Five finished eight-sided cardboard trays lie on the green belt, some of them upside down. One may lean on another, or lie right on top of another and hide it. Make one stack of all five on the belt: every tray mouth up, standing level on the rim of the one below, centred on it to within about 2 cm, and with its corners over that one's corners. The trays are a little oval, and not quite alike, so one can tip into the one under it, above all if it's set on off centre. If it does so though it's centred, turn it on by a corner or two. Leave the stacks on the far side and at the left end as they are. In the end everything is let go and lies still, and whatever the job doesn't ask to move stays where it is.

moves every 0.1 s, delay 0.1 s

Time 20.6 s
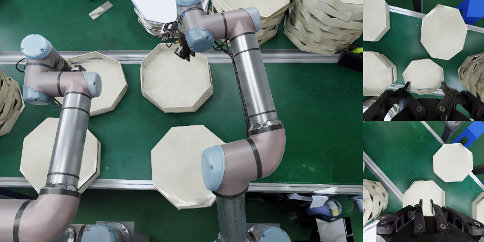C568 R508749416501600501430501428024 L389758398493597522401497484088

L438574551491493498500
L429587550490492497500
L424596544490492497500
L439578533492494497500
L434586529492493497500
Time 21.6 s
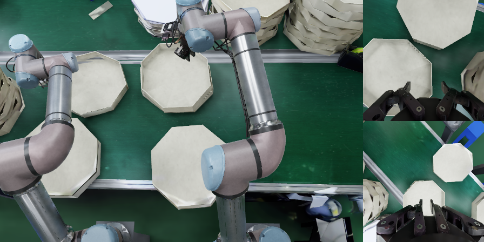C568 R508749416501600501430501428024 L349808420498600502405499470088

L483525503
L491513501
L496506501
L498503501
hold
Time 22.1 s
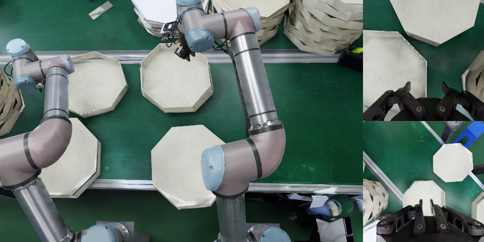C568 R508749416501600501430501428024 L343816421500600500405500468088

hold
hold
hold
hold
L501505500500501500460
L501511501500501500460
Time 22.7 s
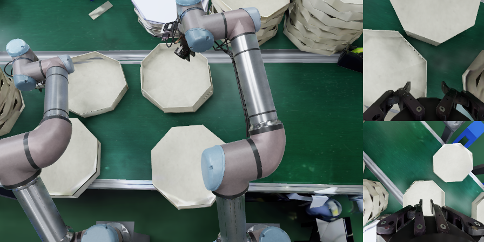C568 R508749416501600501430501428024 L343816421500600500405500468088

L501514502500501500460
L501518501
L501519500500500500461
L501519500500500500476
L501518499500500500488
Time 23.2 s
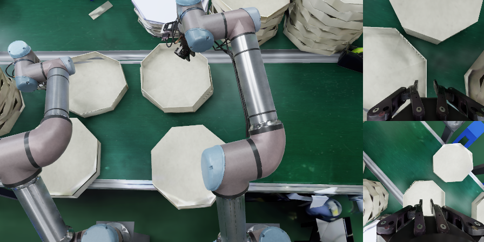C568 R508749416501600501430501428024 L343820422500600501405500468048

L501517499499500500488
L501516499
L501514499
L501513499
L501512499
